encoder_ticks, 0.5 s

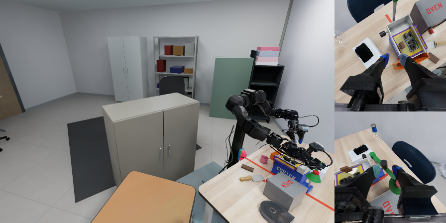R joints 73 27 -88 40 70 40 -8, 486 -61 252, 49 72 -49, 82 -57 -1, 30. L joints -24 -46 23 109 -53 -4 68, 337 130 232, 51 -37 -78, -58 -82 1, 28. Camera 590 -1112 843, -76 52 -39, 56 83 0
2880,2360,1048,2508,2844,2498,1957,30,1772,1530,2313,3285,1440,2004,2820,28

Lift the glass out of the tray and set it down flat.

2759,2586,1201,2877,2827,2333,1825,30,1740,1650,2404,3305,1607,2242,2888,28
